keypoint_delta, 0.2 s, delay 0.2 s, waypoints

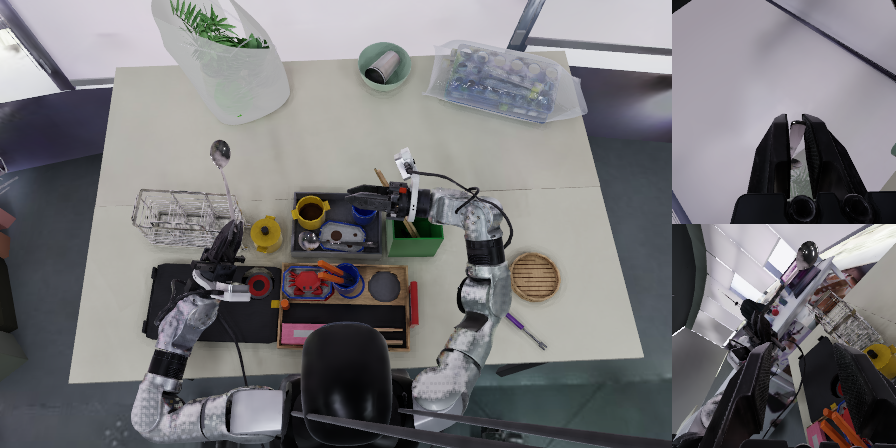R 32 803 370, -99 6 12, 13 75 65, 41. L -163 793 309, 42 -59 69, 70 69 17, 10. Camera 1103, 0 93 37, 100 0 0

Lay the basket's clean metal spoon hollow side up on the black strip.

R500500501500500498500500498 L544509517523499479545508476
